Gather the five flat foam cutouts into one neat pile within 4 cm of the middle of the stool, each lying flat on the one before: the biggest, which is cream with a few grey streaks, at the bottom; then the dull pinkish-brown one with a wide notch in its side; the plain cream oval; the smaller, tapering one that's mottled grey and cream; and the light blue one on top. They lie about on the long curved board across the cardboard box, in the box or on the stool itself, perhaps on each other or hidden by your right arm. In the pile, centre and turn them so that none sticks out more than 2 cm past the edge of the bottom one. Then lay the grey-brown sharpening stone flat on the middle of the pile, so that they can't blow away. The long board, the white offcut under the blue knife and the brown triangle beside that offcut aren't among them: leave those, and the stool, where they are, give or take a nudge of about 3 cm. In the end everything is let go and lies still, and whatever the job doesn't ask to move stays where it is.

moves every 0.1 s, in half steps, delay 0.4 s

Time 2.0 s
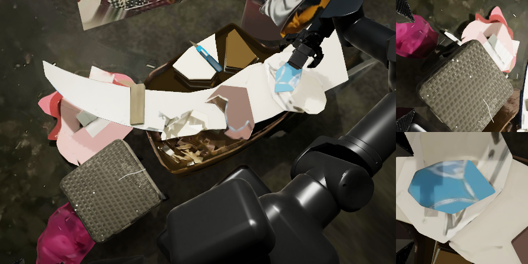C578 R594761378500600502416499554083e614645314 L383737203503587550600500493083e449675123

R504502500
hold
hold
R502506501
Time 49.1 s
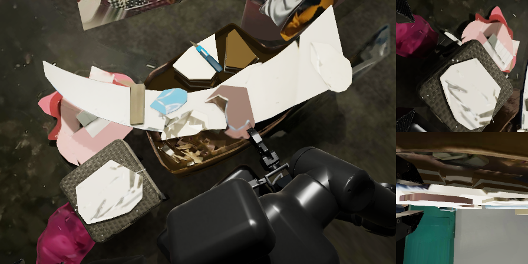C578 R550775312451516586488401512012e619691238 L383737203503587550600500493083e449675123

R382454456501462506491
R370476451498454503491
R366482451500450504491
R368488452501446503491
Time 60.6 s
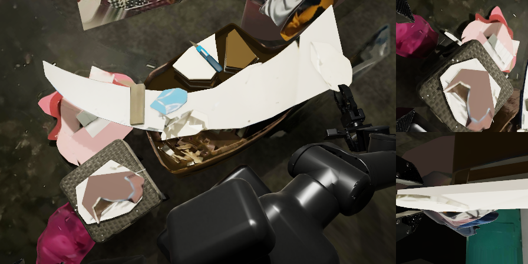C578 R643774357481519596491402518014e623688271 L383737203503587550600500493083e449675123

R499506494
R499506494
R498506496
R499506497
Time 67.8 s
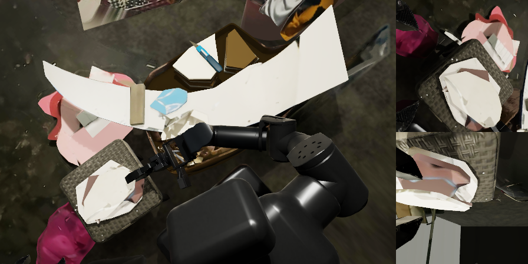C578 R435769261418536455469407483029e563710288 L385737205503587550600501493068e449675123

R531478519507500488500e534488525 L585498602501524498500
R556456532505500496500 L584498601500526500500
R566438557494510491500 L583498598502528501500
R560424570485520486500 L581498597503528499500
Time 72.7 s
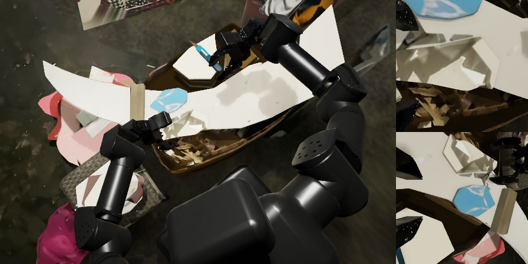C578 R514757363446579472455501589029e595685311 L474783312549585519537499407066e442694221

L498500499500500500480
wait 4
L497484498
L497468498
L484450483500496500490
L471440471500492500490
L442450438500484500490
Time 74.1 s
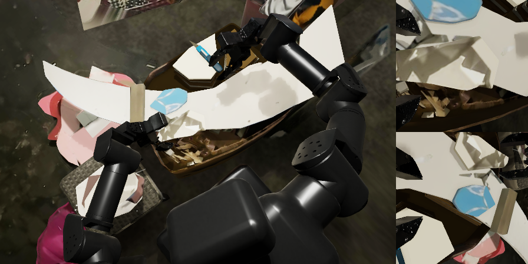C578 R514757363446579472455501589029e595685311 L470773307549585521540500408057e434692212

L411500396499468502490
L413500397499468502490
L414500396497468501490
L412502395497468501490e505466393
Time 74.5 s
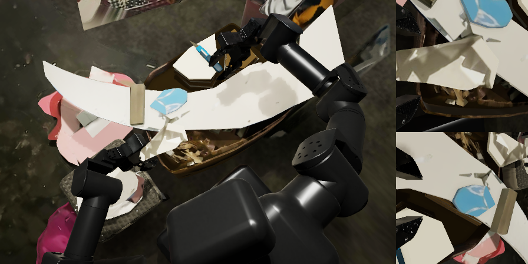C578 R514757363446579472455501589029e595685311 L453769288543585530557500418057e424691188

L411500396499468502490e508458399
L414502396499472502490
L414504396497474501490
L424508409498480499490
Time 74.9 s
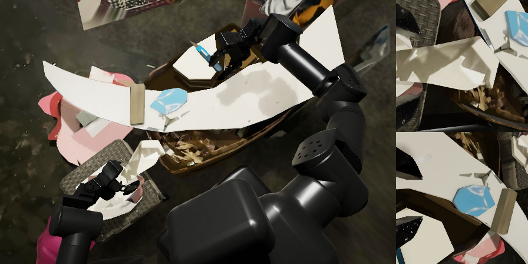C578 R514757363446579472455501589029e595685311 L435769268534586538574500433057e421684165

L433512419497484501490
L453518443497490501490
L468524460
L487516483
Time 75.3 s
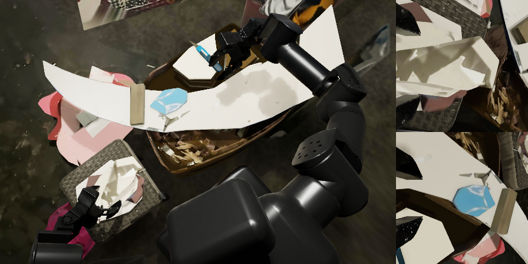C578 R514757363446579472455501589029e595685311 L418769248526586544586500448057e421674149

L495506492
hold
hold
L500506500
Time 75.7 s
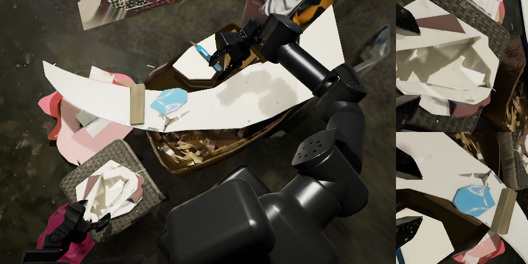C578 R514757363446579472455501589029e595685311 L409773238523587544589500454057e421669144

L500512500
L502516501
L503516502
L502516501
L502516501
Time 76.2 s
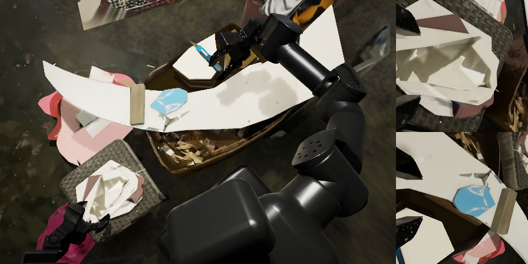C578 R514757363446579472455501589029e595685311 L408774238523587544589500454057e421669144

L502510501
L500500500
L500500500
hold
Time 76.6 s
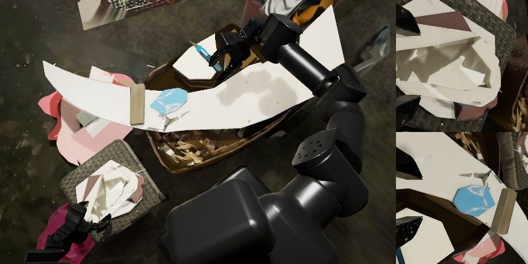C578 R514757363446579472455501589029e595685311 L408777237523587544589500454057e422671145

hold
R478500489500500500540 L500500500500500500527
R456500480500500500540 L500500500500500500527
R421500464502500501540 L500476500500498500524
R403500459503500499528 L498452499503498499513
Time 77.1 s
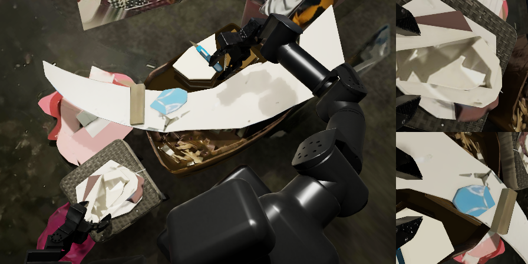C578 R514757363446579472455501589029e594685311 L408777237523587544589500454057e422671145

R392510450501498498516 L479424499513486498500
R391518452502500497508 L467410496521472496500
R404542458 L443420486526462495500
R419558464503498499500 L428438479529458494500
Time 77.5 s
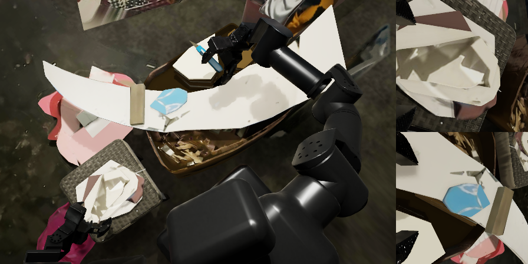C578 R504758358447580473456501590070e591687310 L408774237523587544589500454081e421668144

R454572479 L408466470530454493500
R474570489499500497500 L399480469532454494500
R493558500 L405498468525462494500
R497546501 L413502473520468494500
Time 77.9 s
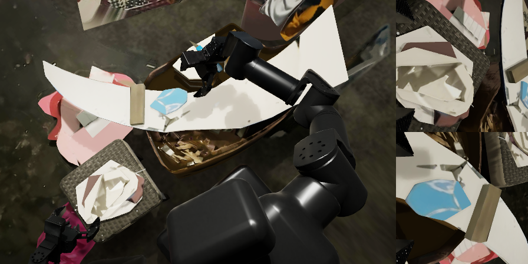C578 R484764349448581474456501590083e580693309 L400757238514576563597504474083e419653139

R500524504 L432504482514480497500
R501508503 L445504487506492499500
R498498503 L469500497
L485496502
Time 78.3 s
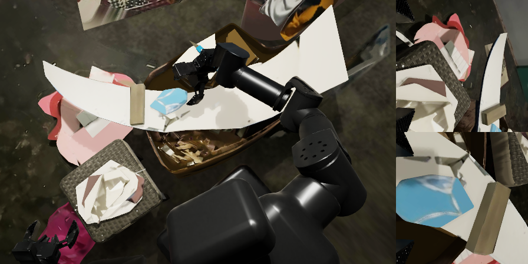C578 R479776347449582473455501589083e571696308 L380752233496561579600502504083e420650138

hold
hold
hold
R496504502
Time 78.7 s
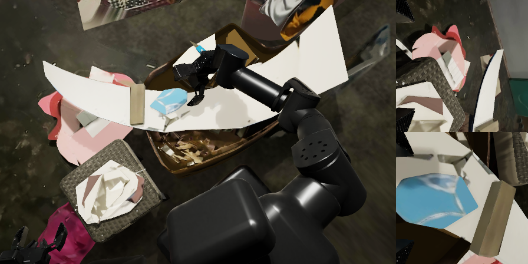C578 R480779347449582473455502589083e570697307 L371752231492558581600500510083e421655138

R496510502
R497510501
R498512499
R497514501
R497512501
R500512500
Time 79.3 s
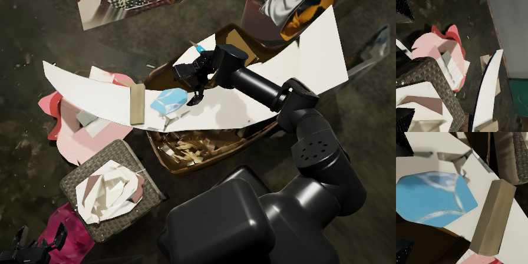C578 R479780347449582474455501589083e569697307 L371752231492558581600500510083e421655138

R500512500
R500512500
R497510498
R492512498
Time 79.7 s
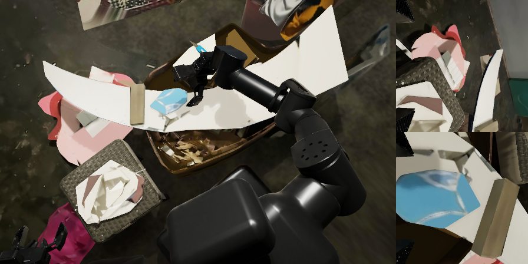C578 R479782347449582474455501590083e568697307 L371752231492558581600500510083e421655138

R495508497
R495504497
R490504496
R491504495
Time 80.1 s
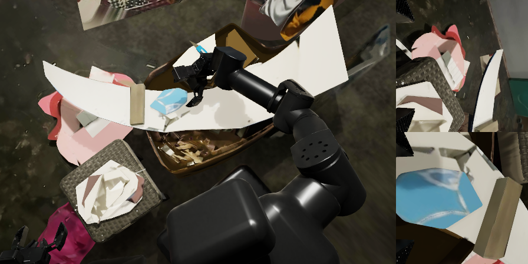C578 R478784347449582474455501590083e566697307 L371752231492558581600500510083e421655138

R495502497
hold
hold
hold
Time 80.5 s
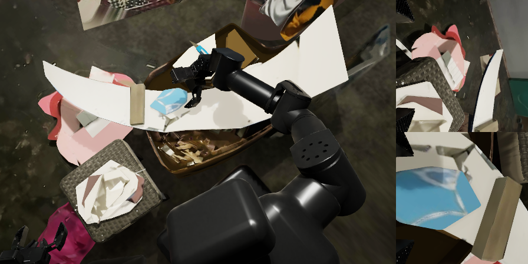C578 R477785346449582474455501589083e565697307 L371752231492558581600500510083e421655138

hold
R503502499501500498479
R502500501501500498479
R498498499500500500482
R501500498500500500484
R501500498500500500484
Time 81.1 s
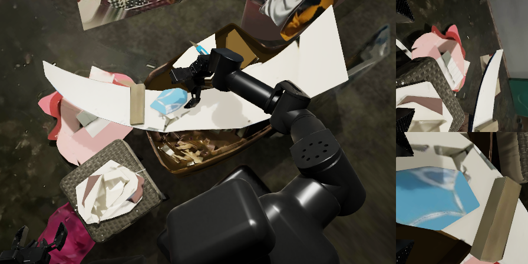C578 R476785346449582474455501590082e564698307 L371752231492558581600500510083e421655138

R499500497500500500484
hold
hold
hold
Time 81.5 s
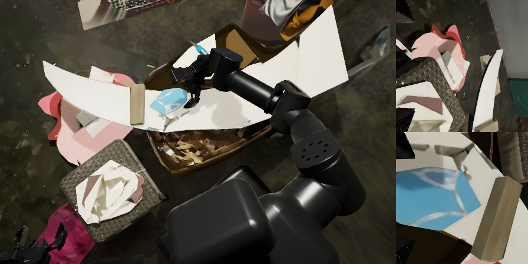C578 R476785346450582474456501590079e564698307 L371752231492558581600500510083e421655138

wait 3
R502484501
R500468500
R494442494
R487426483
R471420459501496503490
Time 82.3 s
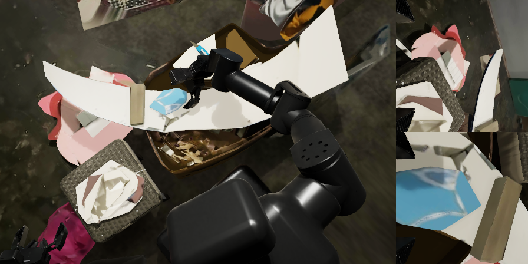C578 R476784346450582474456501590079e565698307 L371752231492558581600500510083e421655138

R457422436500494504490
R446442413500492504490
R441462405501492503490
R437482396499492502490
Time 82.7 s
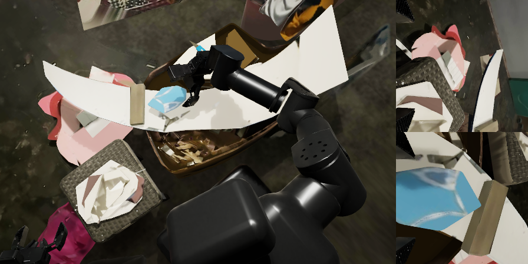C578 R475774344450583474456501590079e570697307 L371752231492558581600500510083e421655138

R439490397499492502490
R441496398499492502490
R439498397498492503490
R439500397498494503490
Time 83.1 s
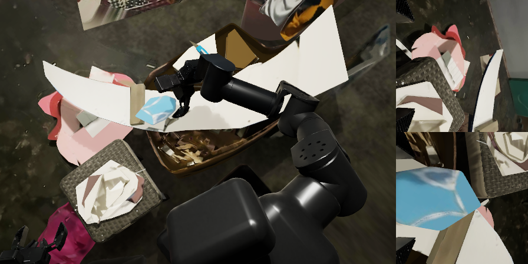C578 R465764328450582473453500588079e569700304 L371752231492558581600500510083e421655138

R441500398499494502490
R441500398499492502490
R440498400499492502490
R438498401499492502490e446500481
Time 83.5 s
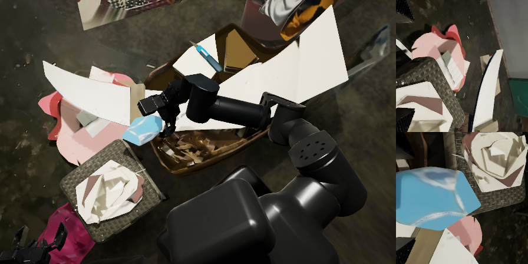C578 R453763309450581470449500586079e562704298 L371752231492558581600500510083e421655138

R441500401499494502490e445496483
R443502406500494500490
R441504401498492499490
R443512406500494500490
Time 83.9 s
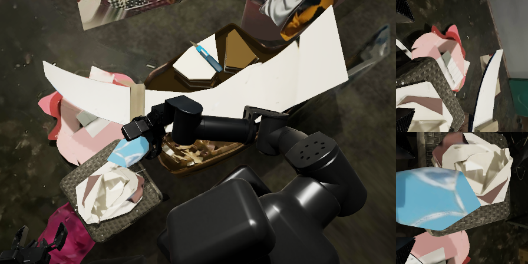C578 R441763288450580467445500584079e552706291 L371752231492558581600500510083e421655138

R445520410
R460532428498496499490e455484489
R471536447e462472519
R485540486
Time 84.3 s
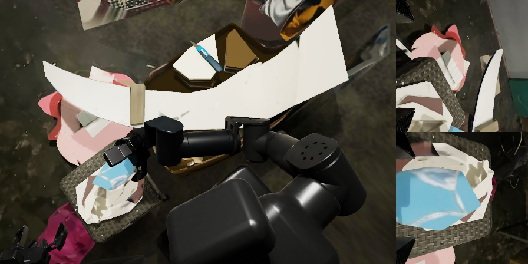C578 R429763269451580465442500581079e541706286 L371752231492558581600500510083e421655138

R493540496
R498528499
R499510502
hold
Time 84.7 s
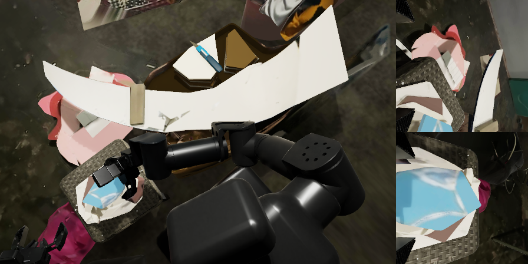C578 R421769255451579463440501580079e532703283 L371752231492558581600500510083e421655138

hold
hold
hold
R500506500
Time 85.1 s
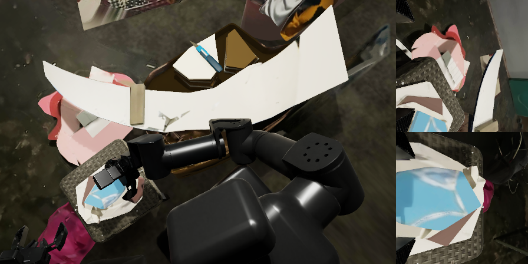C578 R420773255452580464440500580079e530702285 L371752231492558581600500510083e421655138

R500512500
R501514498
R500514500
R500514500
R499514502
R500508500
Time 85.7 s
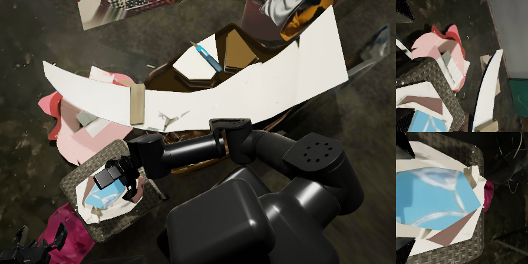C578 R420774255452580463440500580079e530701285 L371752231492558581600500510083e421655138

R500500500
R500500500
hold
hold
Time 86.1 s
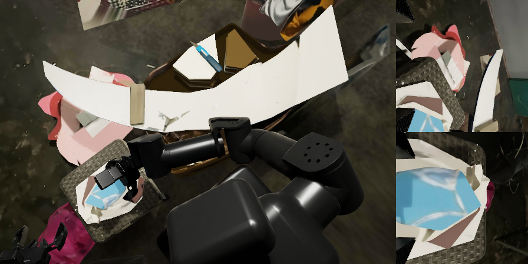C578 R420777254452579463440500580079e530701285 L371752231492558581600500510083e421655138

hold
hold
R500500500500500500514
R500500500500500500505
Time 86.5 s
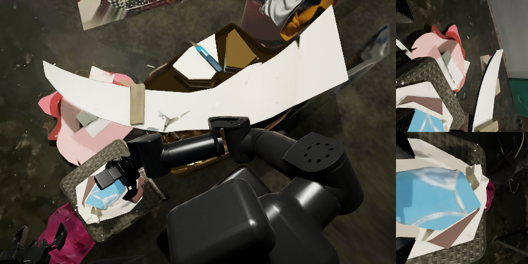C578 R420777254452579463440500580079e529700286 L371752231492558581600500510083e421655138

hold
hold
hold
hold
hold
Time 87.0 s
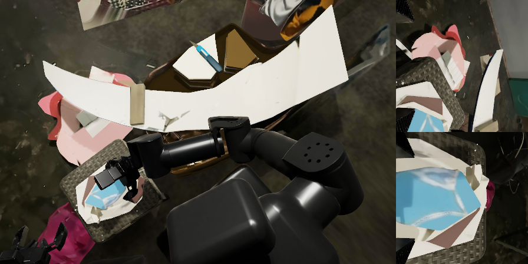C578 R420777254452579463440500580081e529700286 L371752231492558581600500510083e421655138

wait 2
R502472501
R503442502
R516406512498500503500 L515500526
R533388523497502505500 L530500551
R562404545498504508500 L552496588
R580422554496502510500e594494569 L560494605
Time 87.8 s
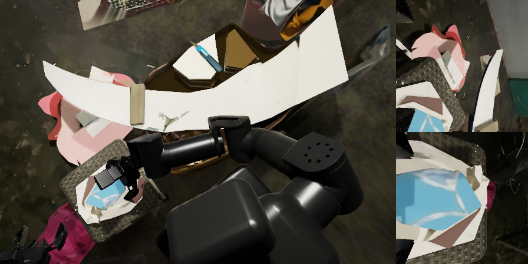C578 R421774255452580464440501580083e531700287 L371752231492558581600500510083e421656138

R601462564497504505500e616494564 L571492618501504498500
R603476570499504506500 L570490620
R607490566496504507500 L567488621
R607494566496504507500 L568488622501502498500
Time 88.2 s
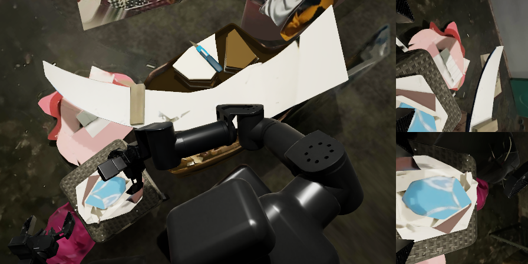C578 R430756261449578463442500581083e541699296 L378754242491559580599500511083e421659139

R610496565496504507500 L568490622
R607494566496504507500 L568490622501504498500e515584568
R608498569497504505500 L570492620501506498500e517580576
R608498569497504505500 L567490621
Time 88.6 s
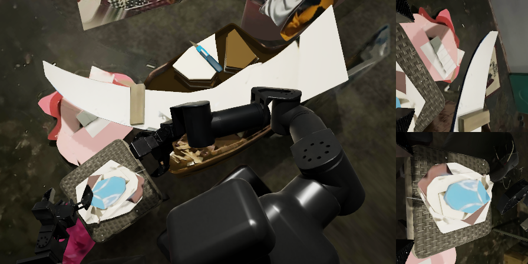C578 R451752276445575464445500583083e566697306 L391754264493560580600500509083e422670145

R601500562 L567488621500502500500
R592500556497502501500e583444490 L569494617497504498500
R573500545e560454490 L570492620
R560504539499502502500 L566494618e533540611
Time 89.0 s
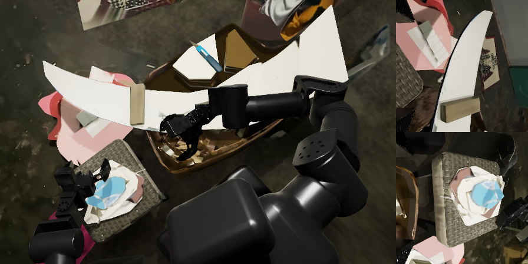C578 R473752290441572463447500585083e591689309 L405754288495561579600498507083e424685159

R532502520 L570500616498502499500e540536614
R514504508 L568504615
L563518611499502497500
L561536603
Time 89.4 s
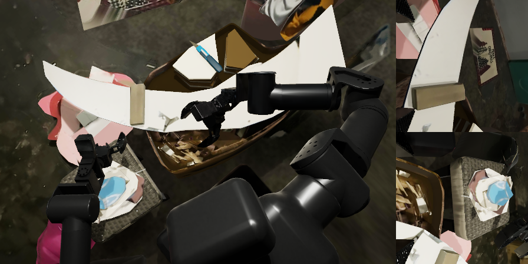C578 R489751301439570463448500585083e606678308 L418753311497562579600498506083e428695179

L546558575498504499500
L532570550
L511568521
L507556507
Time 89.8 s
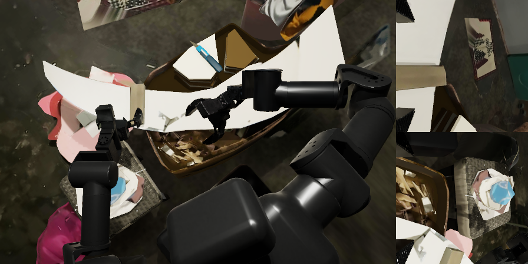C578 R492752303439570463448500586083e609675308 L431756333499563578600496505083e436699201

L502528501
L501510498
hold
hold
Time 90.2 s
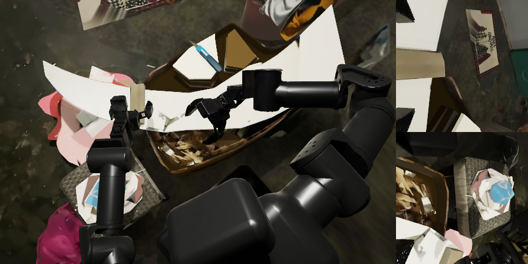C578 R492752303439570463448500586083e609675308 L437768342500563578600496503083e443700212

L501506503
L501510503
L502512501499502502500
L501512503
L501512503500502500500
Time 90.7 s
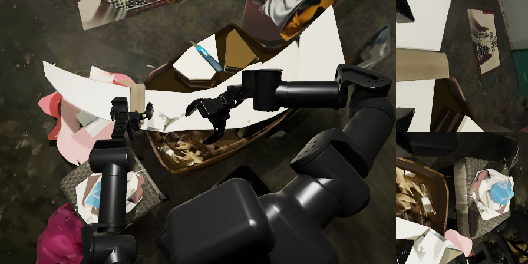C578 R492752302439570463448500585083e609675308 L437771342500563578600496503083e444700213

L501510503e492490509
L499512502e490490508
L496514500
L495514497
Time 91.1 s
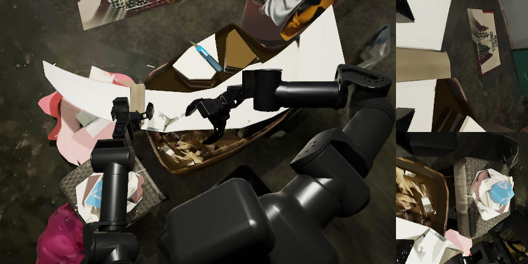C578 R492752302439570463448500585083e609675308 L437773343501563577600496502083e445700214

L500512500
L502512501
L500512500
L500514500
